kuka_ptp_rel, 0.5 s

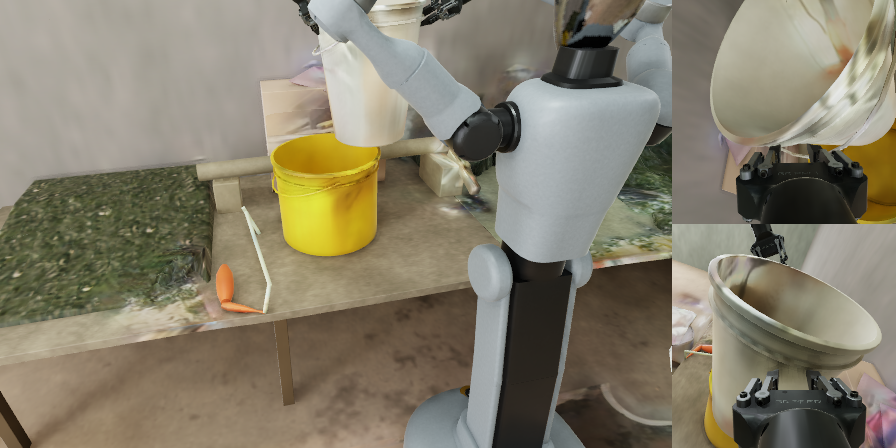R joints 54 66 -61 70 72 -26 -53, 542 130 654, 18 86 -48, 93 1 36, 36. L joints 66 43 -31 -68 -69 -14 74, 515 439 653, 61 -41 -68, -77 -12 -63, 36. Camera -786 654 809, 84 -17 -51, -21 -98 -1

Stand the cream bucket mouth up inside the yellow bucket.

R: PTP_REL {A1 0.18, A2 4.31, A3 -1.37, A4 -4.15, A5 1.57, A6 0.58, A7 0.37}
R: GRIP(36.1)
L: PTP_REL {A1 4.60, A2 0.54, A3 0.50, A4 6.78, A5 -3.05, A6 -4.06, A7 3.04}
L: GRIP(36.4)
